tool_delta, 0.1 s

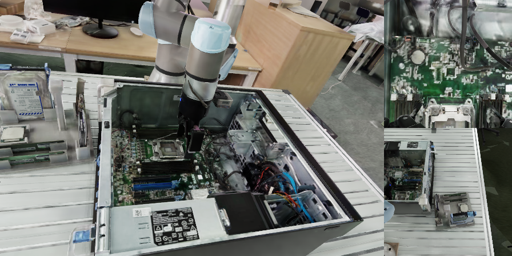R 84 448 458, 2 100 -8, 24 -9 -97, 87. Camera 491, 15 63 76, 97 -23 0

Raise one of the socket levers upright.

R494506493500500500499
